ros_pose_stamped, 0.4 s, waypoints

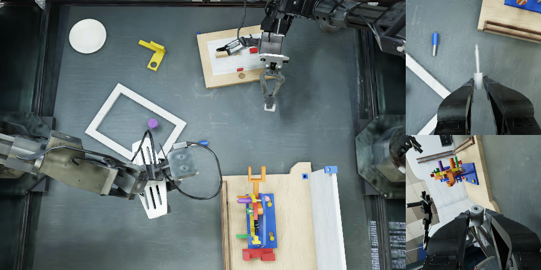R 107 -145 107, -91 13 -39, 36 -21 -91, 17. L -65 66 108, 6 -47 -88, -96 -28 8, 10. Camera -122 3 857, 20 0 -98, 1 -100 0
right_pose: {position: {x: 0.1072, y: -0.1455, z: 0.1067}, orientation: {x: -0.670, y: -0.496, z: 0.394, w: 0.388}}
right_gripper: {position: 0.0173}
left_pose: {position: {x: -0.0653, y: 0.0655, z: 0.1079}, orientation: {x: 0.781, y: -0.575, z: 0.168, w: 0.176}}
left_gripper: {position: 0.0101}

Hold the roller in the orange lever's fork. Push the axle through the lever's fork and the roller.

right_pose: {position: {x: 0.0037, y: -0.1084, z: 0.1264}, orientation: {x: -0.484, y: -0.489, z: 0.514, w: 0.513}}
right_gripper: {position: 0.0117}
left_pose: {position: {x: -0.0485, y: -0.0112, z: 0.1244}, orientation: {x: 0.700, y: -0.659, z: 0.145, w: 0.234}}
left_gripper: {position: 0.0034}
